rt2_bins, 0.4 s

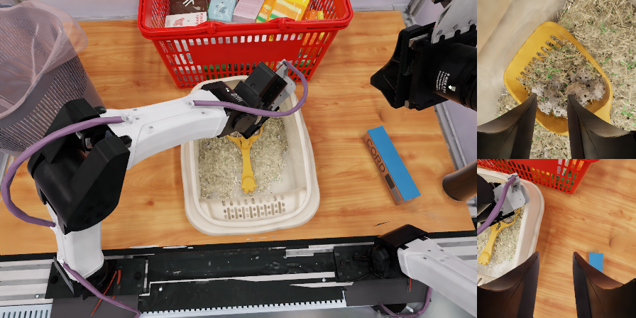R 241 -230 351, 81 26 -52, 31 -95 0, 31. L 345 -26 66, 56 -20 -80, -69 -65 -32, 33. Camera -34 5 717, 38 -2 -92, -5 -100 0

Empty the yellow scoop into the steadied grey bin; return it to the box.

0 128 128 128 128 128 128 160 111 128 146 112 130 161 150
